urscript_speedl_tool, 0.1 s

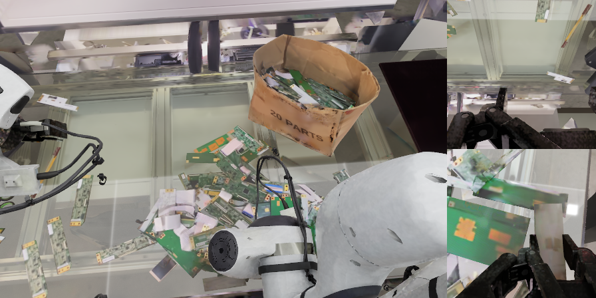R 166 898 253, 50 85 18, 26 5 -96, 32. L -354 562 390, -5 88 47, -99 0 -10, 88. Camera 950, 0 84 55, 100 0 0

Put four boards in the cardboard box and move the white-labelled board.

speedl(in_tool([0.009, -0.010, -0.013, 0.00, 0.00, 0.00]), a=5) # right
rq_move(254) # right
speedl(in_tool([0.000, 0.000, 0.000, 0.00, 0.00, 0.00]), a=5) # left
rq_move(0) # left
